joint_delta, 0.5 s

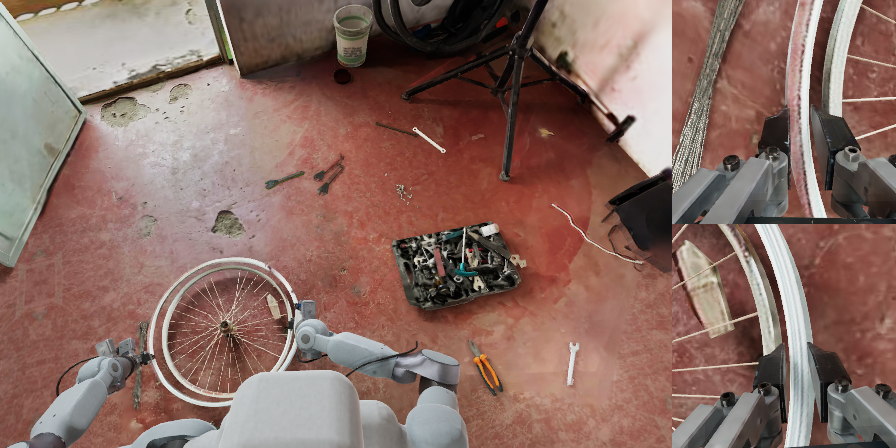R joints -36 74 -45 85 93 -13 57, 393 87 84, 37 22 -90, 3 -97 -22, 16. L joints 91 -16 -13 -77 -99 25 -2, 274 587 84, 30 -2 -95, 40 -90 14, 14. Camera 52 -48 1488, 46 -1 -89, -2 -100 0

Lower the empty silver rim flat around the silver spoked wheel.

R507501484486502514487484 L467493538515504494505486
